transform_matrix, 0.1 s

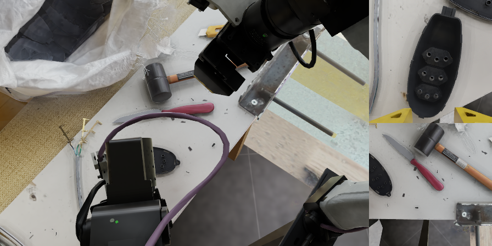R 271 -279 284, 42 -1 -91, -1 -100 1, 94. L 278 -30 114, 30 -7 -95, -55 -83 -11, 28. Camera 144 0 751, 22 -30 -93, -81 -59 0
right matrix: 0.908 -0.007 0.419 0.271 -0.004 -1.000 -0.009 -0.279 0.419 0.007 -0.908 0.284; gripper: 0.094
left matrix: 0.782 -0.549 0.296 0.278 -0.556 -0.829 -0.069 -0.030 0.283 -0.110 -0.953 0.114; gripper: 0.028

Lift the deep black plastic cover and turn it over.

left matrix: 0.750 -0.583 0.311 0.287 -0.588 -0.804 -0.089 -0.052 0.302 -0.116 -0.946 0.107
